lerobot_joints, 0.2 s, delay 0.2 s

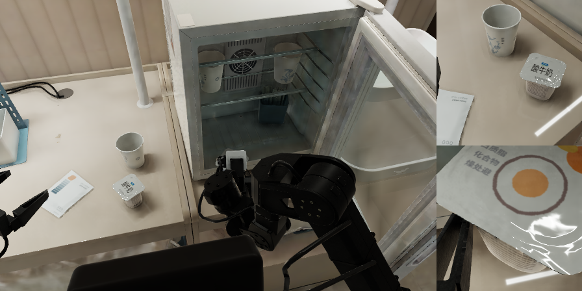R joints 40 135 -37 -65 -45 22, 416 -150 104, 93 -16 -34, -18 -98 -1, 54. L joints 7 99 -18 -64 -44 9, 344 256 260, 78 -59 -20, -60 -80 0, 91. Camera -50 -19 731, 66 -14 -74, -20 -98 0
{"right_j1.pos": 39.6, "right_j2.pos": 135.0, "right_j3.pos": -36.7, "right_j4.pos": -65.2, "right_j5.pos": -44.6, "right_j6.pos": 22.3, "right_grip.pos": 59, "left_j1.pos": 7.1, "left_j2.pos": 99.3, "left_j3.pos": -17.7, "left_j4.pos": -64.1, "left_j5.pos": -43.8, "left_j6.pos": 8.6, "left_grip.pos": 99}

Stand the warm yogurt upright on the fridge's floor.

{"right_j1.pos": 24.9, "right_j2.pos": 135.4, "right_j3.pos": -39.8, "right_j4.pos": -68.0, "right_j5.pos": -32.9, "right_j6.pos": 13.1, "right_grip.pos": 49, "left_j1.pos": 7.1, "left_j2.pos": 99.3, "left_j3.pos": -17.7, "left_j4.pos": -64.1, "left_j5.pos": -43.8, "left_j6.pos": 8.6, "left_grip.pos": 100}
